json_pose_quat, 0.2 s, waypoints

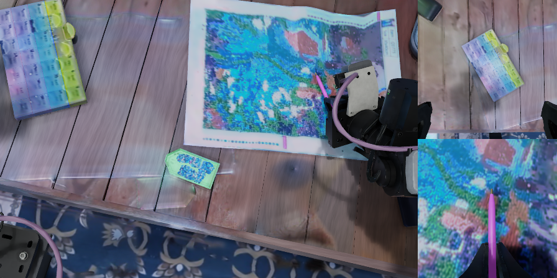R 369 -195 17, 65 39 -65, 51 -86 -1, 6. L 276 353 317, 45 -1 -89, 1 -100 2, 90. Camera -5 5 717, 34 0 -94, 21 -97 8
{"right": {"position": [0.369, -0.195, 0.017], "rotation": [0.113, -0.877, -0.239, -0.402], "gripper": 0.006}, "left": {"position": [0.276, 0.353, 0.317], "rotation": [0.009, 0.973, 0.005, 0.231], "gripper": 0.090}}

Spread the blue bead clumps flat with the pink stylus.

{"right": {"position": [0.369, -0.196, 0.027], "gripper": 0.029}}
